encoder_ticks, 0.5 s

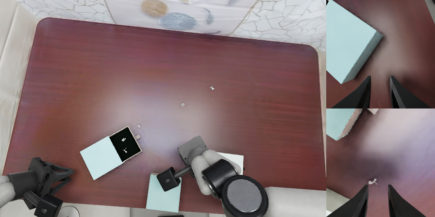R joints -54 34 -94 -114 -16 50 -51, 294 -37 52, -1 1 -100, 89 45 0, 23. L joints -7 93 -39 -104 -16 -41 -30, 266 313 54, 0 -53 -85, -86 44 -27, 23. Camera 347 67 590, 17 -5 -98, -6 -100 4
1433,2430,980,750,1864,2621,1465,23,1971,3107,1603,868,1864,1577,1707,23

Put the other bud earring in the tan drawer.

1430,2452,965,753,1852,2591,1477,24,1969,3108,1604,868,1867,1577,1707,24
